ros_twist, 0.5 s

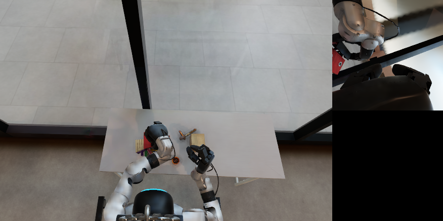R 274 -145 289, 62 73 29, 1 -38 92, 19, tips -20 75 128, -20 99 122, -51 43 53. L 353 13 182, 0 27 -96, 100 5 1, 83, tips 23 28 128, 23 121 127, 47 33 51. Camera 31 -30 1110, 45 -1 -89, 0 -100 2

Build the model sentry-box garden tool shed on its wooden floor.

right_twist: {linear: {x: 0.000, y: 0.000, z: 0.000}, angular: {x: 0.00, y: 0.00, z: 0.00}}
right_gripper: {position: 0.025}
right_thumb: {thumb_x: 0.000, thumb_y: 0.000, thumb_z: 0.000}
right_index: {index_x: 0.000, index_y: 0.000, index_z: 0.000}
right_middle: {middle_x: 0.000, middle_y: 0.000, middle_z: 0.000}
left_twist: {linear: {x: -0.001, y: -0.002, z: -0.013}, angular: {x: 0.00, y: 0.00, z: 0.00}}
left_gripper: {position: 0.039}
left_thumb: {thumb_x: 0.000, thumb_y: 0.000, thumb_z: 0.000}
left_index: {index_x: 0.000, index_y: 0.000, index_z: 0.000}
left_middle: {middle_x: 0.000, middle_y: 0.000, middle_z: 0.000}
